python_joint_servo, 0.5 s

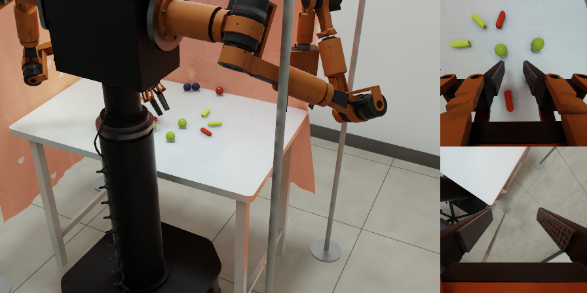R joints 142 -50 -101 -117 80 146 11, 282 -413 270, -1 0 -100, 65 -76 -1, 72. L joints -103 -72 140 -110 -40 79 39, 382 132 74, -1 -51 -86, -100 6 -2, 33. Camera -1054 -867 1056, 74 39 -55, 47 -88 0
right.servo_j([2.481, -0.867, -1.771, -2.038, 1.404, 2.554, 0.190])
right.gripper.move(0.072)
left.servo_j([-1.796, -1.252, 2.436, -1.928, -0.705, 1.381, 0.682])
left.gripper.move(0.033)

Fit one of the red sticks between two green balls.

left.servo_j([-1.965, -1.701, 2.462, -1.463, -0.557, 1.541, 0.896])
left.gripper.move(0.032)
